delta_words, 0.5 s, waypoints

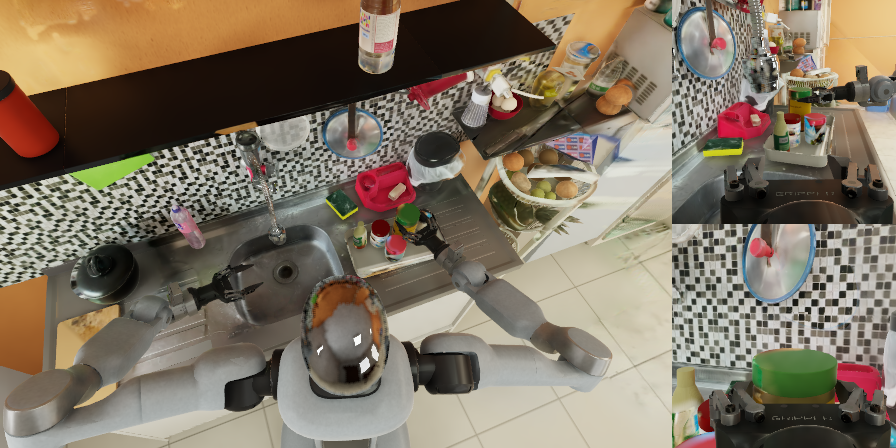R 219 1100 732, -56 8 83, 83 -1 56, 80. L -255 1034 485, 84 21 50, 51 0 -86, 66. Camera 1243, -1 84 54, 100 2 0

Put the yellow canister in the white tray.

R left 4 down 16 away 2 tipaway 0 close 17 L right 0 tipaway 0 open 1
